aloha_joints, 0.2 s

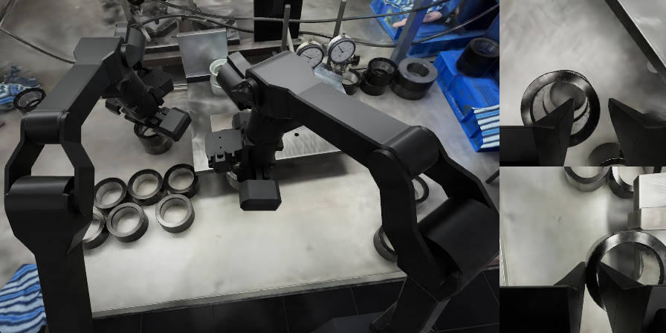R joints 28 106 90 -70 -12 -61, 303 -30 121, -3 23 -97, 100 -1 -3, 9. L joints -7 133 120 -65 7 28, 492 147 72, 18 -15 -97, -59 -81 2, 34. Camera 9 -8 632, 54 -5 -84, -11 -99 -1
[-0.126, 2.326, 2.092, -1.143, 0.130, 0.490, 0.39, 0.482, 1.843, 1.568, -1.215, -0.217, -1.067, 0.11]

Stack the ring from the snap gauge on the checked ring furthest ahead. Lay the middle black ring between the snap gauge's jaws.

[-0.126, 2.334, 2.131, -1.179, 0.130, 0.490, 0.39, 0.468, 1.886, 1.622, -1.225, -0.218, -1.085, 0.00]
